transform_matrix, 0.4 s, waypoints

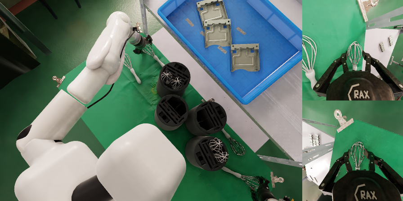R 500 -514 25, 28 -1 -96, -88 -39 -26, 57. L 583 416 23, 34 5 -94, 94 -1 34, 57. Camera 240 -7 1109, 14 15 -98, 75 -66 0
right matrix: 0.371 -0.885 0.283 0.500 -0.921 -0.390 -0.015 -0.514 0.124 -0.255 -0.959 0.025; gripper: 0.057
left matrix: -0.004 0.940 0.340 0.583 0.999 -0.013 0.047 0.416 0.049 0.340 -0.939 0.023; gripper: 0.057

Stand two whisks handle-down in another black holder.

right matrix: 0.372 -0.883 0.285 0.499 -0.920 -0.392 -0.014 -0.513 0.124 -0.257 -0.959 0.024; gripper: 0.034
left matrix: -0.005 0.941 0.339 0.583 0.999 -0.013 0.052 0.419 0.053 0.339 -0.939 0.023; gripper: 0.033
